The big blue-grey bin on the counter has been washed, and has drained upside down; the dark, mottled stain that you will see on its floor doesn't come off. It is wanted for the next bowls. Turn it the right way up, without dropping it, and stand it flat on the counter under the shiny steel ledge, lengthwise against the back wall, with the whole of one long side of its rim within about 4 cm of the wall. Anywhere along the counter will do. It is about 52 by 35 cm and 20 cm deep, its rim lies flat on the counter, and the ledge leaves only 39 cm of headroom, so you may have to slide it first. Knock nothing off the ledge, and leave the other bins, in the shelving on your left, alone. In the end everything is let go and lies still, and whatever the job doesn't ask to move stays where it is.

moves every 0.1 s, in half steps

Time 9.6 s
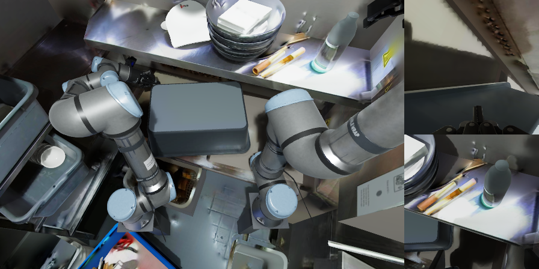C561 R606579369498589546600502500088 L444723455578560515560420509000

L535500437496536493500
L515500417498524500500
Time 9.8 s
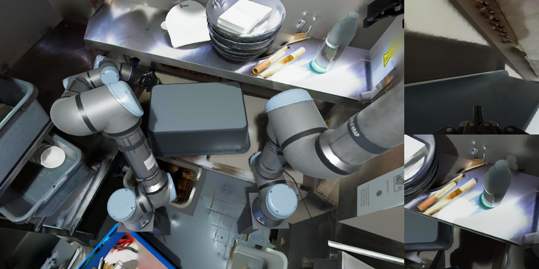C561 R606579369498589546600502500088 L447723451580559508559419505000

L502500403500514502500
L496496387498504514500
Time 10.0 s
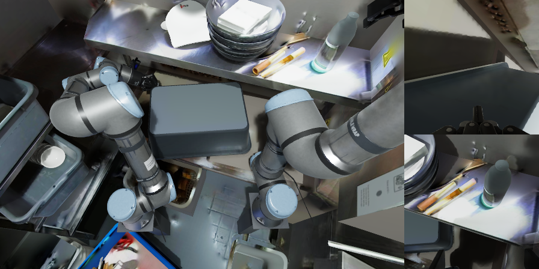C561 R606579369498589546600502500088 L447723446580559505559420503000

L493496374498496522500
L493496366496488540500
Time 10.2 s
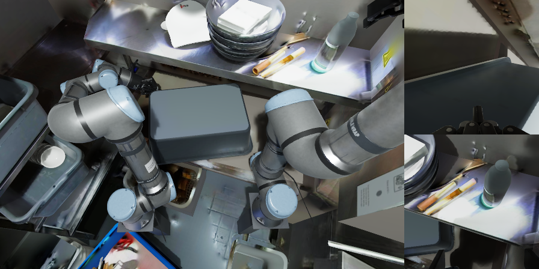C561 R606579369498589546600502500088 L447723439578562505562422504000

L494496362495482552500
L498496363491480566500
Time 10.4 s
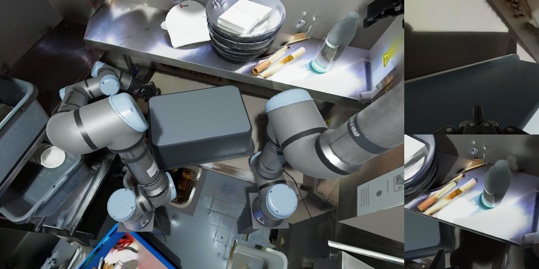C561 R606579369498589546600502500088 L447722430571570507570429507000

L502494364491480574500
L505494369488480578500
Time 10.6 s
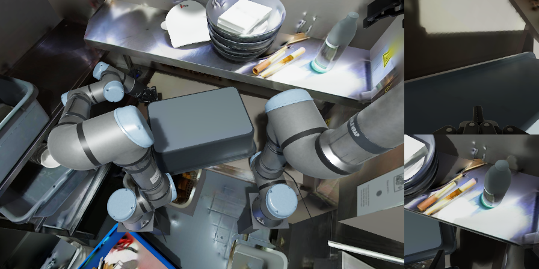C561 R606579369498589546600502500088 L447722422560580507579440511000

L507492376488482579500
L508492387487482577500
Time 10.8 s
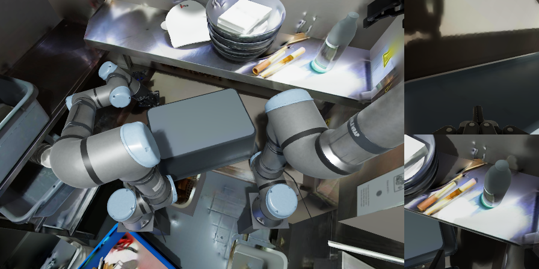C561 R606579369498589546600502500088 L447722414545589507588454515000

L510492397488482573500
L509492418490486562500
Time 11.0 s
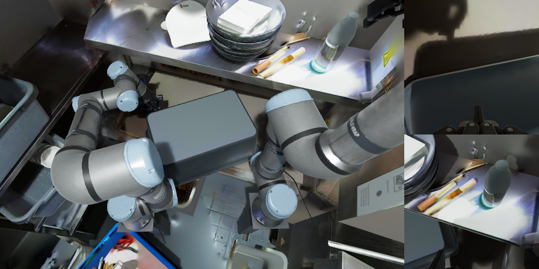C561 R606579369498589546600502500088 L448722409534594506592465519000

L509492434492490549500
L505494458496494532500
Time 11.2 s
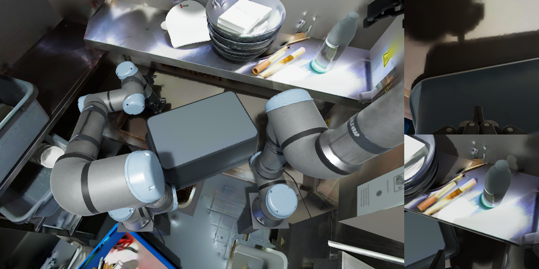C561 R606579369498589546600502500088 L448721404520598504595480523000

L503496474497496520500
L502498486498498510500
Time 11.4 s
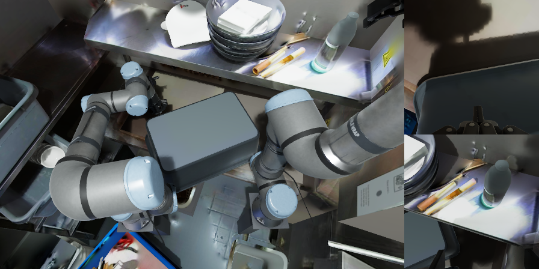C561 R606579369498589546600502500088 L449721402516599504596484523000

L500500492
L501500496
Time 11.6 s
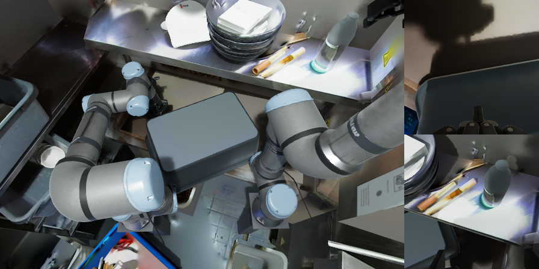C561 R606579369498589546600502500088 L449721401514599503596486524000

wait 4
L502480507506500508500
L505462514511500515500
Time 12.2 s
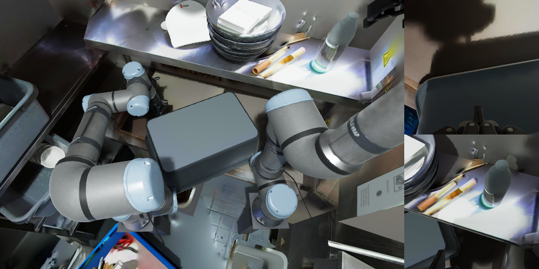C561 R606579369498589546600502500088 L449720401513599503596487524000

L521428516519500530500
L537400516526498542500
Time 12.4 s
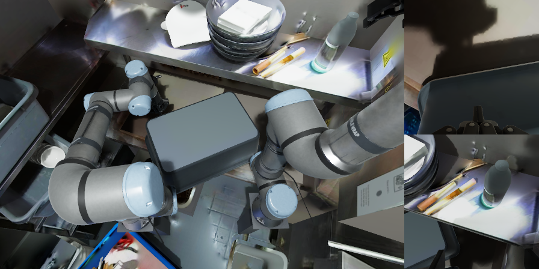C561 R606579369498589546600502500088 L450717402508599506597491523000

L571382489536504553540
L600374464545508559540
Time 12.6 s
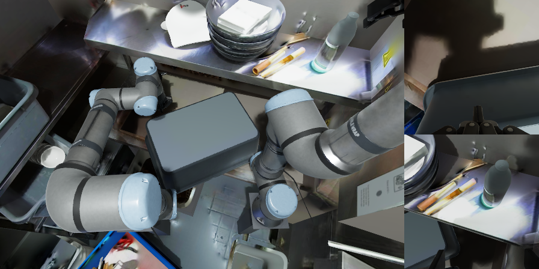C561 R606579369498589546600502500088 L453711402497599512597500523000

L625382433552520557540
L639394408555532553540
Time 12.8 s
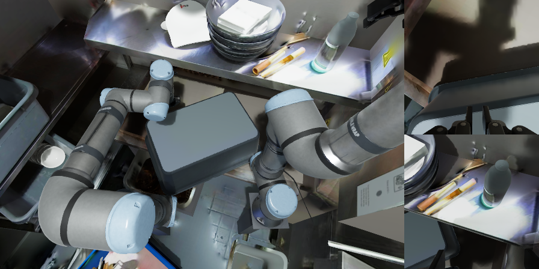C561 R606579369498589546600502500088 L460703399485596522597510520023

L646412391554546547540
L648430381553554542540
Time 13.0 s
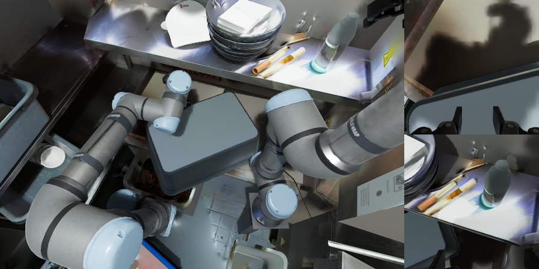C561 R606579369498589546600502500088 L469698393478591534597519513040

L646446374550562538540
L643458369549568535540
